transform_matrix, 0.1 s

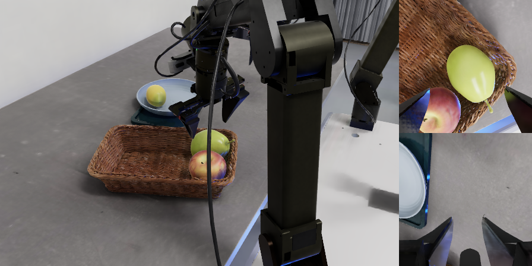R 277 -236 144, 30 13 -94, -87 -37 -33, 32. L 260 66 117, 9 -14 -99, -38 -92 10, 83. Camera -61 705 545, 40 -75 -53, -88 -48 1
right matrix: 0.391 -0.870 0.300 0.277 -0.920 -0.367 0.134 -0.236 -0.006 -0.328 -0.945 0.144; gripper: 0.032
left matrix: 0.919 -0.384 0.094 0.260 -0.369 -0.918 -0.145 0.066 0.142 0.098 -0.985 0.117; gripper: 0.083

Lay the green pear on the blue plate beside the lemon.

right matrix: 0.392 -0.869 0.301 0.277 -0.920 -0.368 0.135 -0.236 -0.007 -0.329 -0.944 0.144
left matrix: 0.915 -0.391 0.102 0.266 -0.375 -0.915 -0.148 0.054 0.151 0.097 -0.984 0.071; gripper: 0.085
